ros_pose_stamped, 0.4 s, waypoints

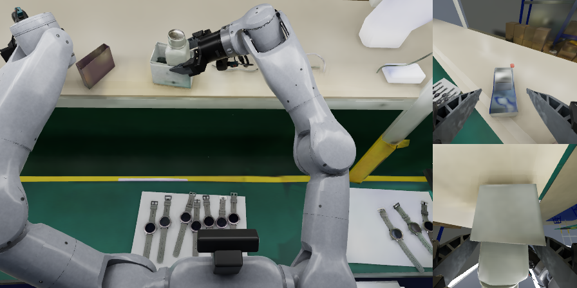R 555 111 590, 15 85 -50, -98 17 1, 78. L 540 463 628, 64 53 -56, 64 -77 0, 82. Camera -104 54 1165, 56 -6 -83, -3 -100 5
right_pose: {position: {x: 0.5549, y: 0.1114, z: 0.5896}, orientation: {x: -0.555, y: 0.665, z: 0.324, w: 0.381}}
right_gripper: {position: 0.0778}
left_pose: {position: {x: 0.5399, y: 0.4632, z: 0.6276}, orientation: {x: -0.829, y: -0.302, z: -0.443, w: 0.158}}
left_gripper: {position: 0.0821}

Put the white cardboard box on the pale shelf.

right_pose: {position: {x: 0.5546, y: 0.1102, z: 0.5841}, orientation: {x: -0.555, y: 0.665, z: 0.324, w: 0.382}}
right_gripper: {position: 0.0710}
left_pose: {position: {x: 0.5400, y: 0.4631, z: 0.6277}, orientation: {x: -0.830, y: -0.302, z: -0.442, w: 0.159}}
left_gripper: {position: 0.0823}
